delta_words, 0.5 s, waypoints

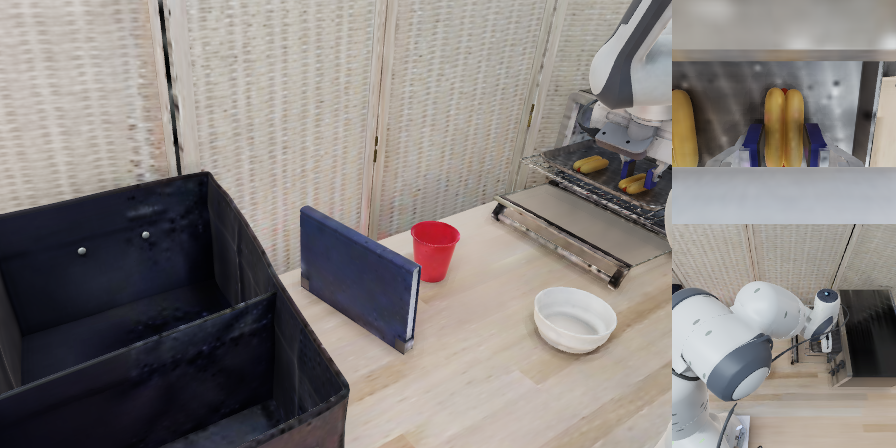R 538 426 917, 12 99 7, 54 -1 -84, 32. Camera 560, 1 50 86, 100 -3 0

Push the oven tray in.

R left 1 down 2 tipaway 0 open 14
